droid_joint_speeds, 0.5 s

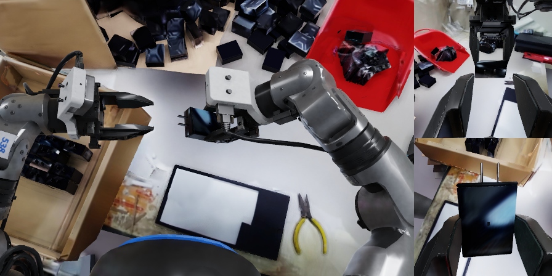R joints -75 -45 41 6 35 41 68, 296 -4 233, -9 74 -67, 100 8 -5, 42. L joints -44 66 -19 5 -60 17 -67, 289 88 275, 10 -99 -14, -99 -10 5, 36. Camera 91 -8 753, 33 1 -94, 4 -100 0

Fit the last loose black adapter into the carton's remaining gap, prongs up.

[-0.04, 0.02, -0.01, -0.03, 0.02, 0.07, -0.04, 1.00, 0.00, -0.02, 0.00, 0.00, 0.00, 0.00, 0.00, 0.56]
